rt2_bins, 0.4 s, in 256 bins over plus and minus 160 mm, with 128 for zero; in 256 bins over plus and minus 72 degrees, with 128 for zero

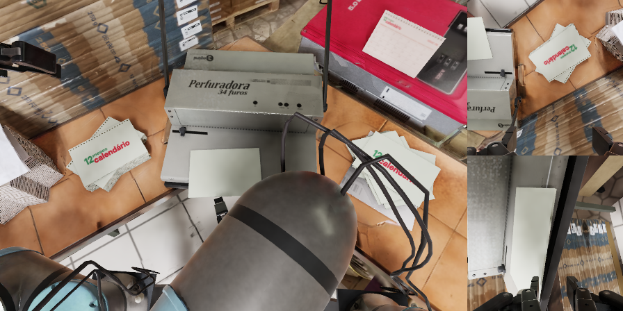R 251 72 60, 80 33 -50, -46 -20 -87, 36. L 372 371 421, 45 3 -89, -3 100 2, 87. Camera 76 -3 768, 42 7 -91, 7 -100 -4

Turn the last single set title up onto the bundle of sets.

0 150 137 128 128 128 128 196 128 128 128 128 128 128 1
